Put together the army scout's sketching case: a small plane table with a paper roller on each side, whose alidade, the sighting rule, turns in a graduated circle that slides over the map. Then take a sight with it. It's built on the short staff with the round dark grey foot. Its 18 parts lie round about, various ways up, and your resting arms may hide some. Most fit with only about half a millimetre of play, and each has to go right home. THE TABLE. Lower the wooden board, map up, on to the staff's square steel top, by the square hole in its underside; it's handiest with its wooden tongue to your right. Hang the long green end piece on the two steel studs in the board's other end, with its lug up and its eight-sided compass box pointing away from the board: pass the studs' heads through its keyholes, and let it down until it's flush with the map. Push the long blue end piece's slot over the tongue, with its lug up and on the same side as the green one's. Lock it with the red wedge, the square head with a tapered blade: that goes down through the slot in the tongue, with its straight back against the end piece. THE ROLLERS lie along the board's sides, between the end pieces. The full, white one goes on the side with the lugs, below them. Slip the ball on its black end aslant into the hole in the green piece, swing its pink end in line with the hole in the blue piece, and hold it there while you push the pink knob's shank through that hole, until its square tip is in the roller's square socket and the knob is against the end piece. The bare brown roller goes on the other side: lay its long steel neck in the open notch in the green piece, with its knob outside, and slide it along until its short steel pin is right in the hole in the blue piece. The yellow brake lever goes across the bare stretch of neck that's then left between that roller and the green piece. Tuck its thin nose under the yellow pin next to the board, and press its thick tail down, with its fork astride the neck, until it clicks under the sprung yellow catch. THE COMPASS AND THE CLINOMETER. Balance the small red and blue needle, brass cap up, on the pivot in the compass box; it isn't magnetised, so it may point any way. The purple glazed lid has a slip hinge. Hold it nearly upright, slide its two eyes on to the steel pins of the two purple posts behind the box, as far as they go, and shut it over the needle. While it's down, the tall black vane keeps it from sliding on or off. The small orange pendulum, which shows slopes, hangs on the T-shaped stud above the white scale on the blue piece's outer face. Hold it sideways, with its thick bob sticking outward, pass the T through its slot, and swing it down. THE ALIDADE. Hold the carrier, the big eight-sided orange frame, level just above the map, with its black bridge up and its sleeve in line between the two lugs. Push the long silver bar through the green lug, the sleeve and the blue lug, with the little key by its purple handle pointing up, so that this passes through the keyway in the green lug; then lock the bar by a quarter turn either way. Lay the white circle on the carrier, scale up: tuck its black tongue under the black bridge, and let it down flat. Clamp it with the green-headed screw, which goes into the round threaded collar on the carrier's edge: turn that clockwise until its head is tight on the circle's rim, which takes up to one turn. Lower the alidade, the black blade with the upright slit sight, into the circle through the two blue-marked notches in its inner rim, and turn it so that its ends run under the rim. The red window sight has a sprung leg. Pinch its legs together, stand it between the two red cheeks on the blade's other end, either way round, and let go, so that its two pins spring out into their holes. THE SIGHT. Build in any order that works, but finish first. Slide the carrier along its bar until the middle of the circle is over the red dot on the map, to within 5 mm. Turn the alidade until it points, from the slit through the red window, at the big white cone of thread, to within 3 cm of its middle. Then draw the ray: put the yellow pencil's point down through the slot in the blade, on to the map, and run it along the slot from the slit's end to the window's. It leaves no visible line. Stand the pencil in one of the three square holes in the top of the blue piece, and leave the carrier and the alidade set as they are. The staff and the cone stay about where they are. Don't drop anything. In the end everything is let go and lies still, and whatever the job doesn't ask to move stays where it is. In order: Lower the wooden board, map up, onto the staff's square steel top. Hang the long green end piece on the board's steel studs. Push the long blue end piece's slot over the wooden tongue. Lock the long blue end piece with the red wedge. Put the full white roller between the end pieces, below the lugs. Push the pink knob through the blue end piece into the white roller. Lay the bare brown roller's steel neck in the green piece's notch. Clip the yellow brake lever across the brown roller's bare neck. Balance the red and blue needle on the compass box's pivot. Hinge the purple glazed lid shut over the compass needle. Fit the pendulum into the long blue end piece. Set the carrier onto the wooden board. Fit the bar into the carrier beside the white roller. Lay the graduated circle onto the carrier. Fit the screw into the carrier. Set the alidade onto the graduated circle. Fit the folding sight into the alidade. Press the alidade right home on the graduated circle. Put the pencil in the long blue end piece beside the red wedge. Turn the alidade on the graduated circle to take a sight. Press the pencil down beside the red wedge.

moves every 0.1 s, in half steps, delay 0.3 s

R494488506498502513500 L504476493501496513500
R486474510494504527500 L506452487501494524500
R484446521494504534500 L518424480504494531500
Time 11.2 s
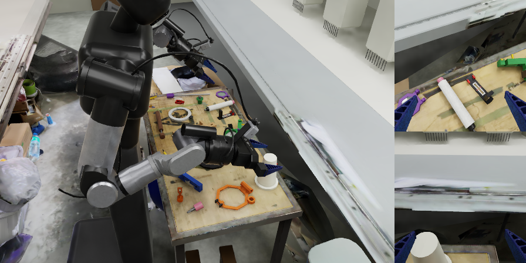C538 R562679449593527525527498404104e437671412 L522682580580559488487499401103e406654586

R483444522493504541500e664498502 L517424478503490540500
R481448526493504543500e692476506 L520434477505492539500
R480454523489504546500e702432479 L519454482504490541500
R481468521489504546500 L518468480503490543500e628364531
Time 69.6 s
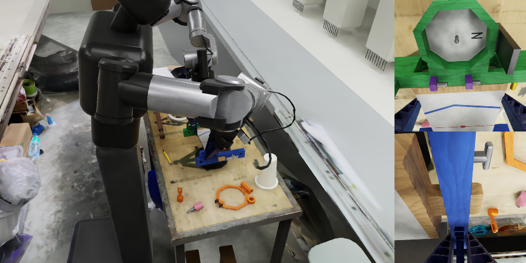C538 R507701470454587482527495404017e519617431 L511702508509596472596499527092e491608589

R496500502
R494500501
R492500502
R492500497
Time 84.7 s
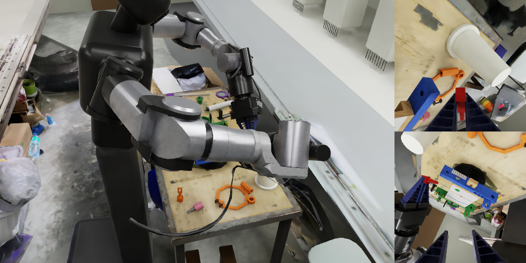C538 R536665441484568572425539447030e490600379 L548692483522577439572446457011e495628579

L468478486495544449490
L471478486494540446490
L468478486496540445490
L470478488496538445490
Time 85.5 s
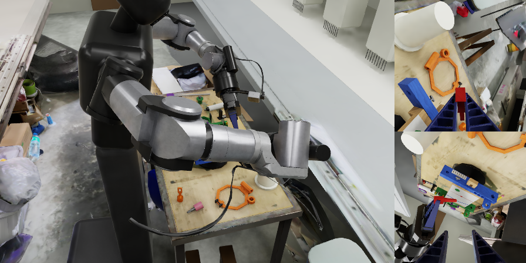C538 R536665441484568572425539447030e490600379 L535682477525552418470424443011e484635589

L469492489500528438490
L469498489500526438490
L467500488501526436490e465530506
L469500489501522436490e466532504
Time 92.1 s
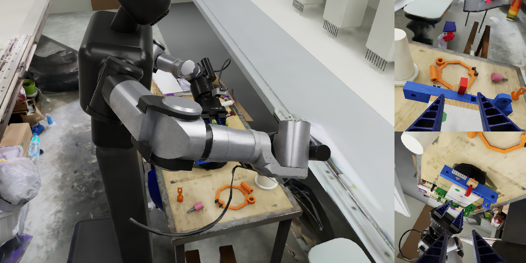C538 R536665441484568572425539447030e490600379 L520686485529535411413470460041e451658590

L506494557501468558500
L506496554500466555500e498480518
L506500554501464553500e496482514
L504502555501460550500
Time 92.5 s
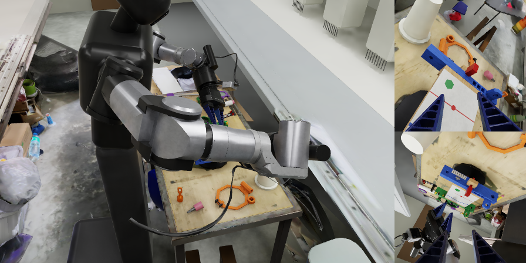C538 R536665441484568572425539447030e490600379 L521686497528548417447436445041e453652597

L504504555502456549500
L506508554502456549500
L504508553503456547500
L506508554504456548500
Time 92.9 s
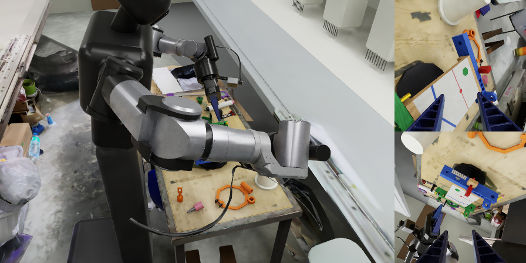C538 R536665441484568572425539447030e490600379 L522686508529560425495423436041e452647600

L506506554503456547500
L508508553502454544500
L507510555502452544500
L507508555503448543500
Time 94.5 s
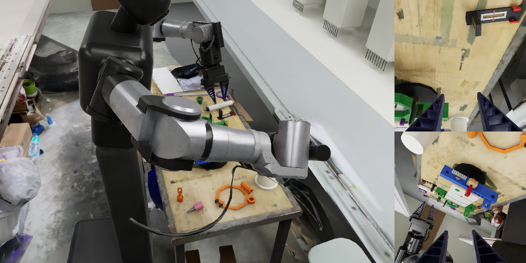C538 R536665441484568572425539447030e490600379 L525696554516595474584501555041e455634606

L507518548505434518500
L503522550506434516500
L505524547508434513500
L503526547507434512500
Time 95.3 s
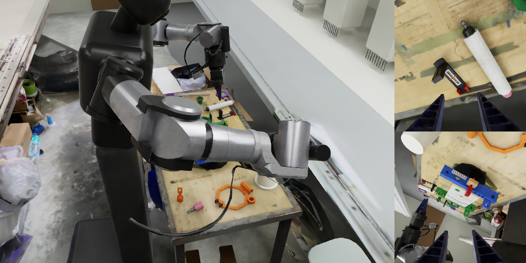C538 R536665441484568572425539447030e490600379 L526705575507600494502506600041e458638604

L502514525505462508500
L501506513502482504500
L503502502e503492502
hold
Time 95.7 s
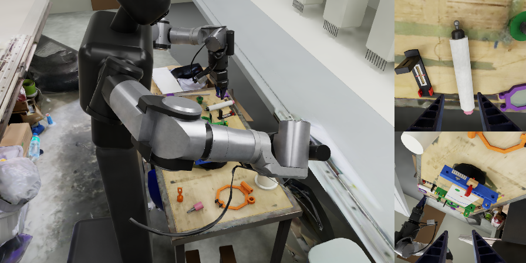C538 R536665441484568572425539447030e490600379 L527710583501600500461500592041e461640601

hold
hold
hold
hold
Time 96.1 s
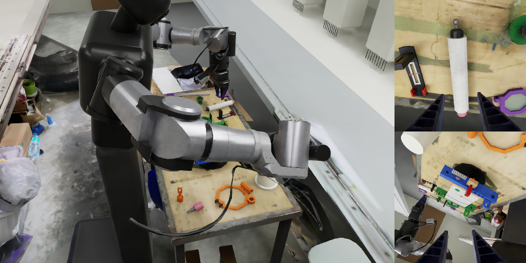C538 R536665441484568572425539447030e490600379 L527710584500600501457499590041e462640601

hold
L500520500
L500544500
L496548499
L494540498
L498530499
L497528498
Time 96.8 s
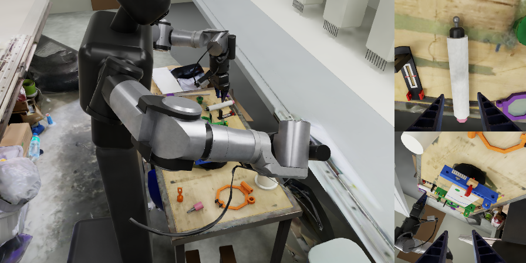C538 R536665441484568572425539447030e490600379 L527715584500600501457499590041e462641600

L498516499
L497506498
hold
hold
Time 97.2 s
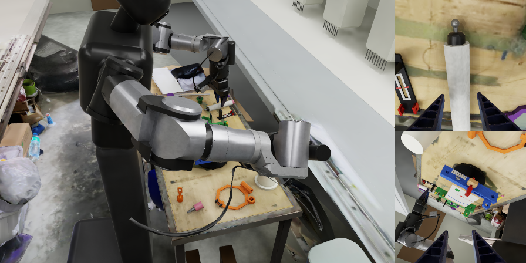C538 R536665441484568572425539447030e490600379 L527721584500600501457499590041e462644599

L500502500501500498460
L500502500501500498460
L499500497500500500474
L499500497500500500477
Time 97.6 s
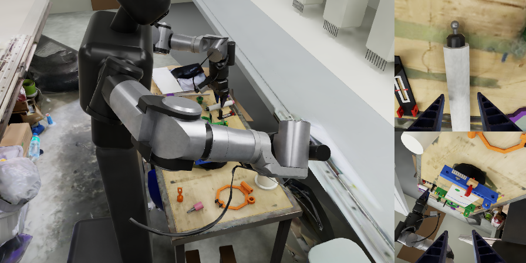C538 R536665441484568572425539447030e490600379 L527721584500600501457499590033e462644599

L499500497500500500477
L499500497500502500477
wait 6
L502470497
L502438494
L517418463496512495490
L522420433494522494490
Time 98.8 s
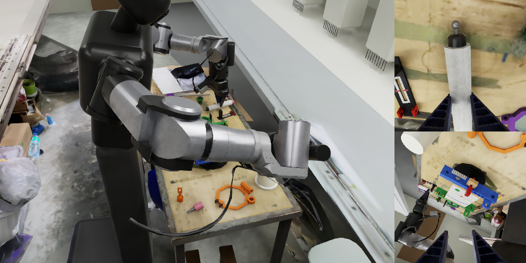C538 R536665441484568572425539447030e490600379 L526721584500600501457499590023e462644599

L526424417493528493490
L527428410491528492490
L524428408493530493490
L524428408493530493490
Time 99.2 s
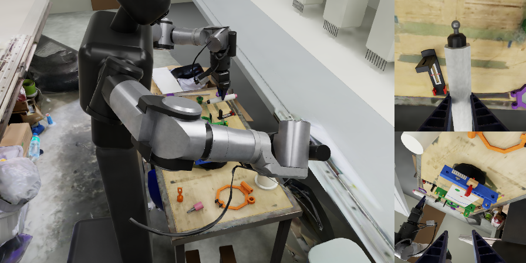C538 R536665441484568572425539447030e490600379 L529706574502600499467502594023e465640600

L519432405493532493490e550460485
L513436403493534493490e550454485
L508440407495536492490
L501442400494538494490
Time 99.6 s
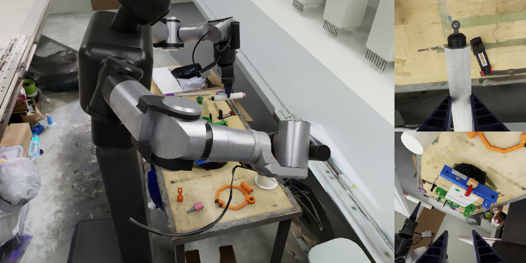C538 R536665441484568572425539447030e490600379 L534690552505599490492510599023e476636595

L491448396494540494490
L488450397495542492490e545460467
L481454397497542493490e546450466
L482456400497544493490
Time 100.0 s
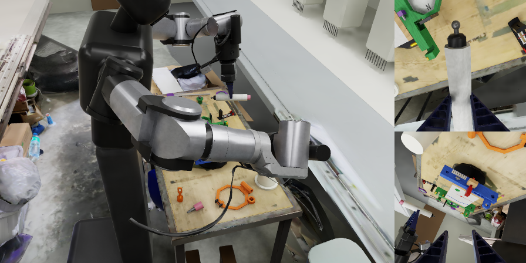C538 R536665441484568572425539447030e490600379 L534678532507599485520513597023e486629589

L467464397497550493490
L456470402502552494490
L438480409504558493490e537458447
L427488414506562494490e531452449
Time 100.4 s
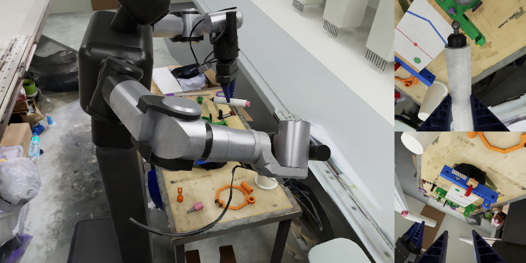C538 R536665441484568572425539447030e490600379 L530670512506598481548514587023e494624581

L422514433512564493490
L416534438512564493490
L425564465512554496490
L435586486514546497490e508504469
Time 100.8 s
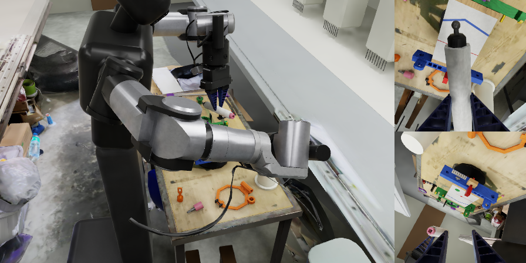C538 R536665441484568572425539447030e490600379 L516667494502599483581509559023e501618569

L441600499516540498490e504508476
L446600506517538497490
L453590505513530499490
L463578505509522501490
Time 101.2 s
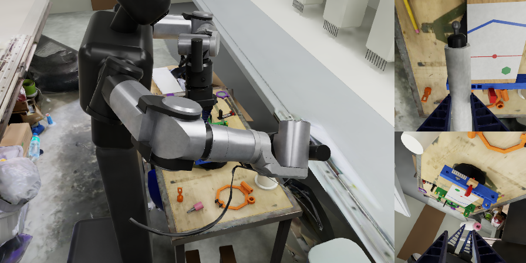C538 R536665441484568572425539447030e490600379 L500684487501600494598501520023e504621559

L482560502504510501490
L494546501
L500524500
L500508500
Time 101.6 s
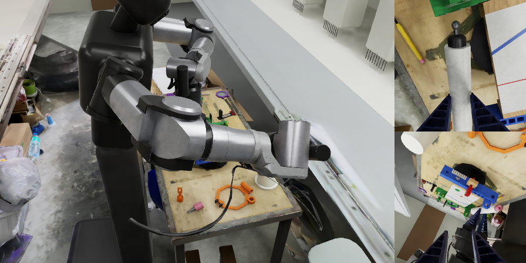C538 R536665441484568572425539447030e490600379 L493699488501600500600499504023e504627555

hold
hold
hold
L503500499498496499490
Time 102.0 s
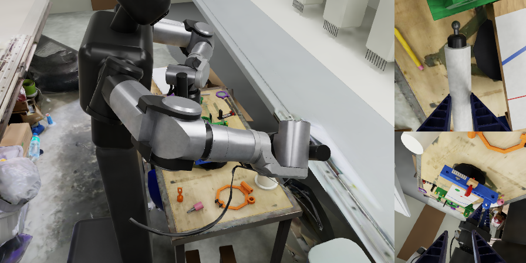C538 R536665441484568572425539447030e490600379 L493704488501600501600499504023e503629555

L506500502497492498490
L504500505498494499490
L500500507
L497498508
L497500508
L499500504
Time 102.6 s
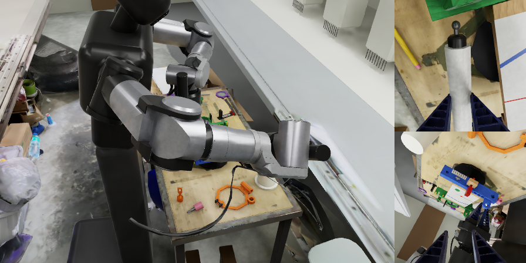C538 R536665441484568572425539447030e490600379 L493704489502600500600498507023e502629556

hold
hold
hold
L502498501
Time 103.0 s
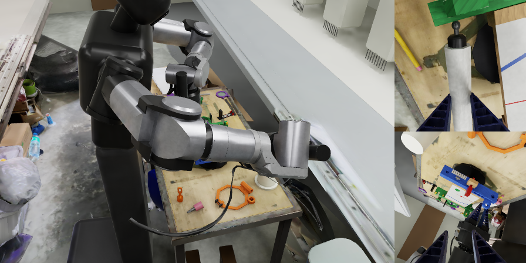C538 R536665441484568572425539447030e490600379 L493704489502600499600498507023e502629557

hold
L500496500
L501496498
L501496503
L500498507
L499498509
L498498506e504488505
L497500505e502488504
L498500506
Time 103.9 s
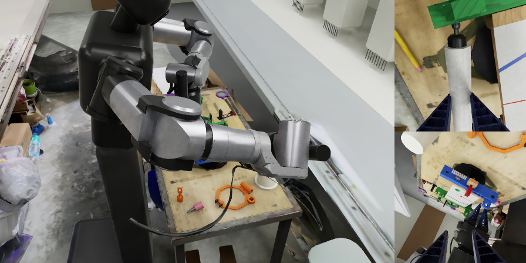C538 R536665441484568572425539447030e490600379 L493703490502600499600498507023e502629558

L498500506
L497500508
L497500505
hold
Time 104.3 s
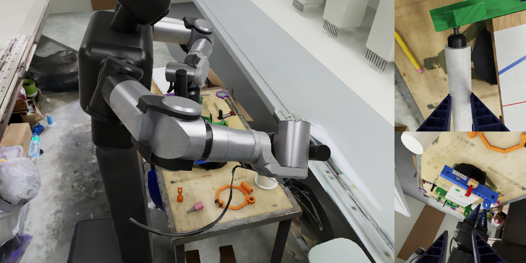C538 R536665441484568572425539447030e490600379 L493703491502600499600498507023e503627559

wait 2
L497504501
L497506498500502500490
L497504501
L498502503
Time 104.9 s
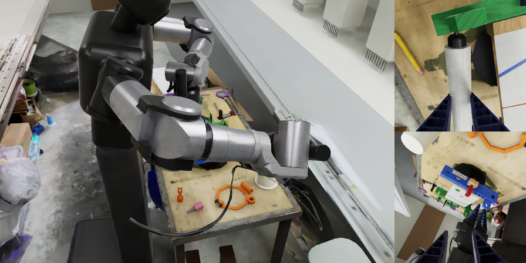C538 R536665441484568572425539447030e490600379 L493703492502600500600498507023e503627559

hold
hold
hold
hold
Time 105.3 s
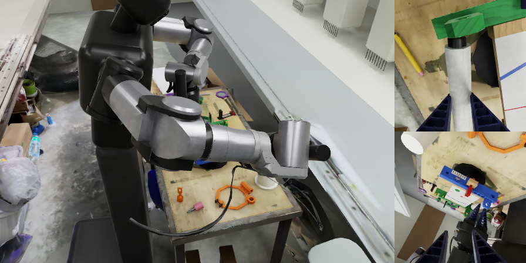C538 R536665441484568572425539447030e490600379 L493704492502600499600498507023e502628559

L503500499501494498490
L507502500501486498490
L510502499499484497490
L510502499499486497490
L509502501501486498490
L510500499500484500490
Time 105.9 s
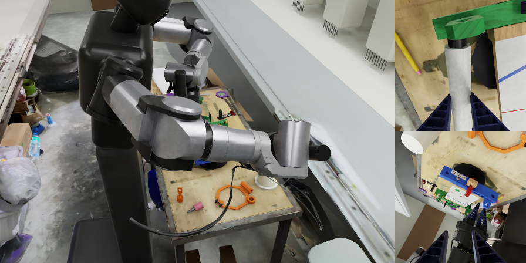C538 R536665441484568572425539447030e490600379 L494704492503600500599497513023e502628559

L510500499500484500490
L509500501500488500490
L506500499
hold
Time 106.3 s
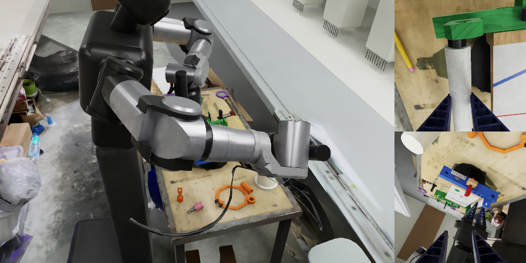C538 R536665441484568572425539447030e490600379 L496704492504600500597496523023e502628559

hold
hold
hold
hold
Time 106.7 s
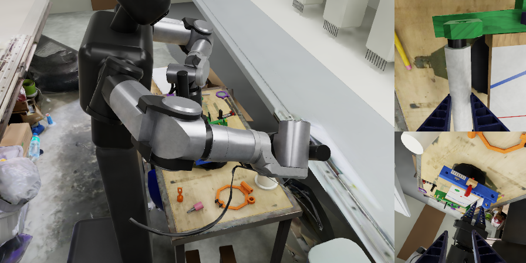C538 R536665441484568572425539447030e491600379 L496704492504600500596496527023e502629559

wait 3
R489516498495488497510
R476534496490474493510
R466548497485462490506
R462558496482454488500
R458560499480450487500
R456560498480452487500
R456558498482452488500
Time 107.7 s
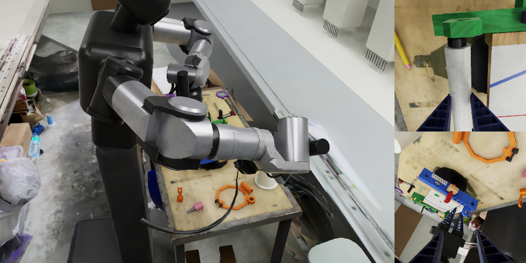C538 R531674440474575560441537429040e493602381 L496704492504600500596496527023e502629559

R454560497482450488500
R456560498480450487500
R455560499480450487500
R455560499482450488500e517526518
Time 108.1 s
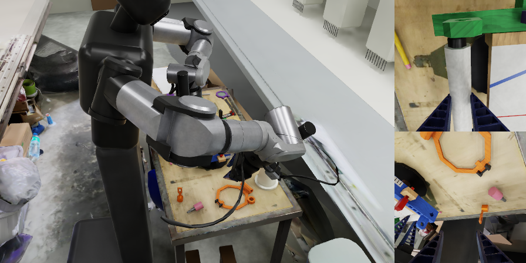C538 R521689438464587533479527406040e499604386 L496704492504600500596496527023e502629559

R454560497482450488500e518530519
R455558499483454489500
R456556498483456489500
R465542499487464491500
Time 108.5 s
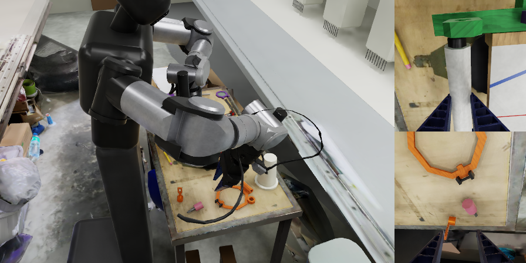C538 R512702436466594506516512402040e503608390 L496704492504600500596496527023e502629559

R473530501491472496500
R488516500495486497500
R496504499
hold
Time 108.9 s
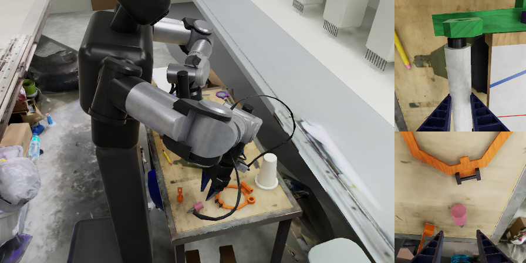C538 R506711436473596490540501408040e506612394 L496704492504600500596496527023e502629559

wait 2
R494520498
R488542497
R482544495
R487536494
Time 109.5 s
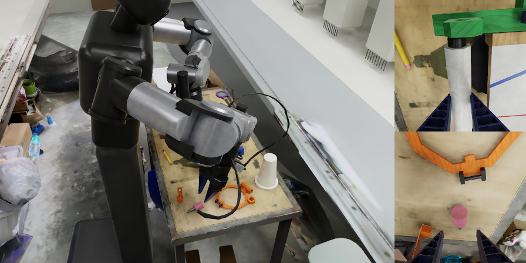C538 R505713436474596487543500410040e507613396 L496704492504600500596496527023e502629559

R492528495
R492524495
R495514497
R497506498
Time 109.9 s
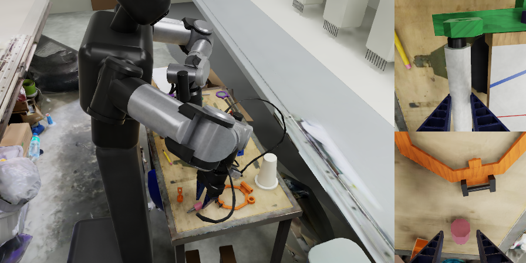C538 R502721435474596487544500410040e507617396 L496704492504600500596496527023e502629559

hold
hold
hold
R500500500500500500460
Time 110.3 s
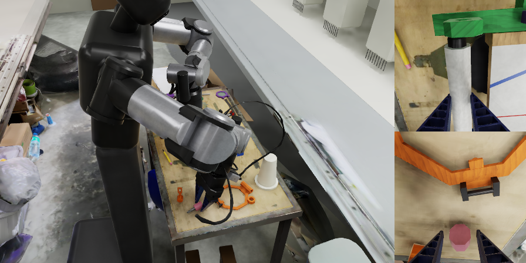C538 R502723434474596487543500410040e507618396 L496704492504600500596496527023e502629559

R500500500500500500460
R500500500500500500475
R500500500500500500479
R500500500500500500479
R500500500500500500479
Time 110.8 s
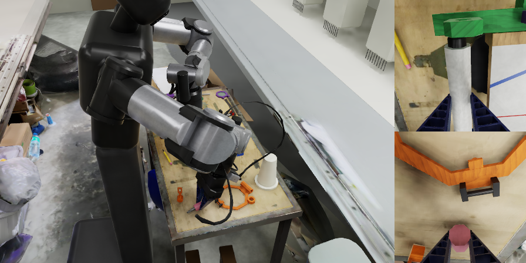C538 R502723434474596487543500410021e507618396 L496704492504600500596496527023e502629559

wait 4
R499468502499502502490
R501436503499504502490
R509442515490528508490
R507464522480550516490
R514478523476558518490
R514482523476558518490
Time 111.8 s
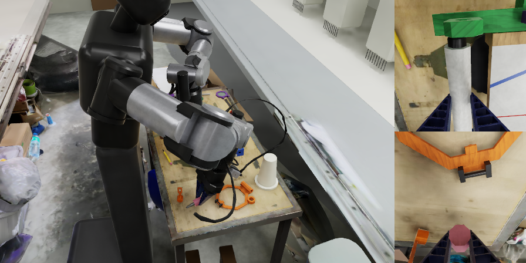C538 R501716435471595486538499407022e507615396 L496704492504600500596496527023e502629559

R514484523476558518490
R512484522476560518490e506526523
R512484522476560518490e503526517
R508484524478560519490
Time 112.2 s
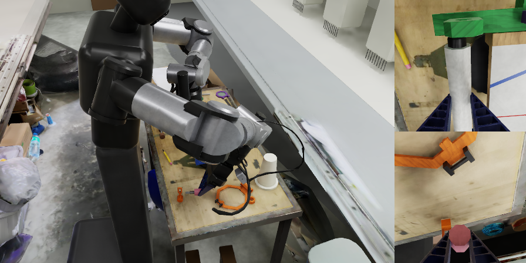C538 R502711440452587487498484401022e511618402 L496704492504600500596496527023e502629559

R511484524478558519490
R509484523478558519490
R507484522478560519490
R507484522477560521490
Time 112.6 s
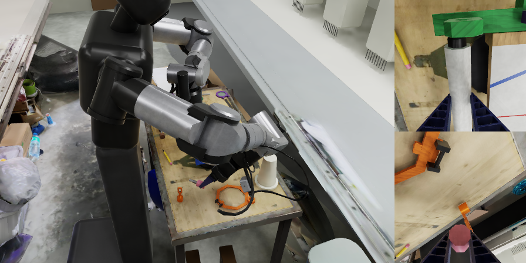C538 R504707445435576500456462419022e512623407 L496704492504600500596496527023e502629559

R509484523477558521490
R509484523478558519490
R505490525480550516490
R501498527484540513490
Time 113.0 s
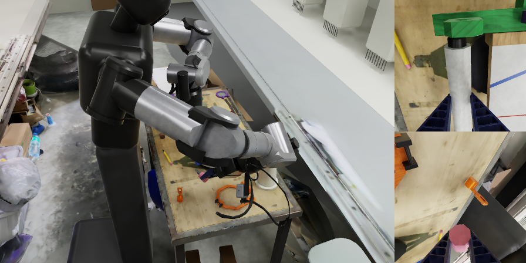C538 R505704450428568515436444448022e511625407 L496704492504600500596496527023e502629559

R494506534493520507490
R491516532
R491510521
R495502504
